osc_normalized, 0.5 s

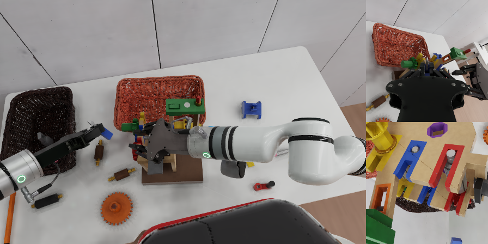R 332 86 301, 41 77 -48, -90 42 -8, 26. L 378 174 295, 54 -73 -42, -38 -66 65, 9. Camera 112 38 792, 44 -10 -89, -21 -98 0

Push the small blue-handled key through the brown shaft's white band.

[0.077, -0.166, 0.029, -0.120, -0.558, 0.057, 0.09, 0.054, -0.266, 0.252, -0.472, 0.063, -0.283, 1.00]
